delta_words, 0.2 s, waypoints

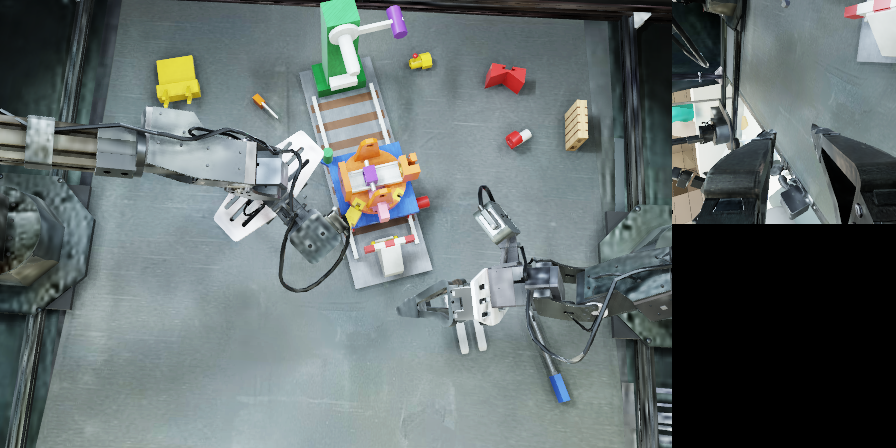R 96 819 100, -88 47 2, 47 87 18, 25. L -69 848 255, 14 98 12, 71 -18 68, 14. Camera 948, 1 97 25, 100 -1 0

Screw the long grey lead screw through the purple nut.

R right 2 down 9 away 14 tipnear 2 cw 6 tipleft 2 close 1 L left 3 down 14 near 37 tipnear 1 ccw 2 tipright 2 close 14
